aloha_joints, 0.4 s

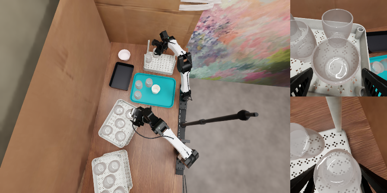R joints -61 124 106 -54 -20 -38, 293 -660 121, 44 -12 -89, -32 -95 -3, 61. L joints -40 96 94 -38 -21 -17, 406 -8 310, 77 -20 -60, -24 -97 1, 81. Camera 314 125 1310, 3 -27 -96, -99 -11 0
[-0.697, 1.677, 1.641, -0.656, -0.359, -0.294, 0.89, -1.065, 2.172, 1.854, -0.943, -0.344, -0.663, 0.68]

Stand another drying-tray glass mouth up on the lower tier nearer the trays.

[-0.728, 1.596, 1.686, -0.767, -0.330, -0.394, 0.88, -1.140, 1.960, 1.772, -1.031, -0.494, -0.646, 0.46]
